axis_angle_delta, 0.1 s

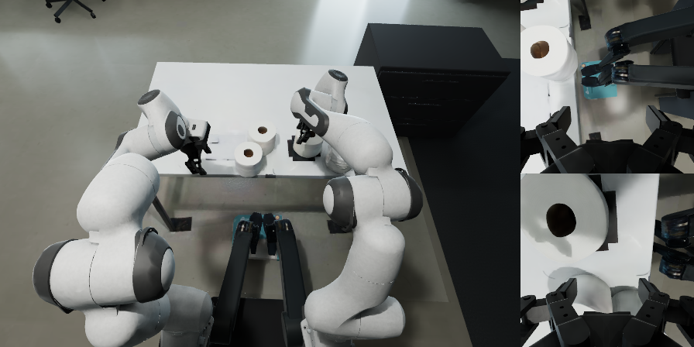R 685 -147 170, 4 25 -97, -100 4 -3, 70. L 478 206 238, 1 -35 -94, -100 6 -4, 85. Camera -109 13 1096, 54 0 -84, 3 -100 2

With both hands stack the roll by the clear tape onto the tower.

right position: -1.9 2.5 -0.4; rotation: 0.92 -0.35 -0.17 6.2; gripper: 7.0
left position: 4.7 -1.2 -1.7; rotation: -0.94 -0.15 -0.32 6.1
